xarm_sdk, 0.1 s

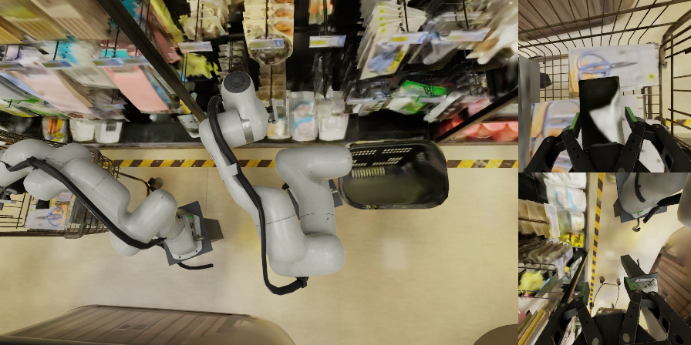R 199 -116 684, 1 11 -99, -99 10 0, 75. L 355 894 386, -39 -3 -92, 32 94 -16, 88. Camera -191 -152 1687, 22 3 -98, -32 -94 -10
right.set_servo_cartesian([199.1, -116.4, 683.7, -179.8, 6.6, -95.9])
right.set_gripper_position(733)
left.set_servo_cartesian([355.0, 893.6, 386.1, -170.2, -20.7, 157.9])
left.set_gripper_position(850)

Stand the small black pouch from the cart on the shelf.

right.set_servo_cartesian([198.9, -116.3, 683.6, -179.8, 6.6, -95.9])
right.set_gripper_position(731)
left.set_servo_cartesian([354.4, 894.4, 381.8, -170.2, -20.5, 157.9])
left.set_gripper_position(846)
